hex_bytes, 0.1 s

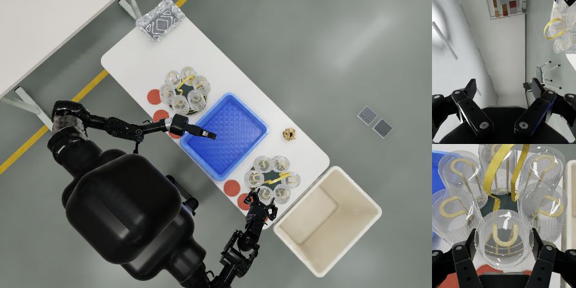R 217 1229 -54, 40 69 60, 83 0 -55, 69. L -1 1007 161, 94 -3 -33, 8 99 14, 87. Camera 1388, 0 99 13, 100 0 0

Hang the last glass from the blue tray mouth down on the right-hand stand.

8028077FF800800800571800800800800800800000
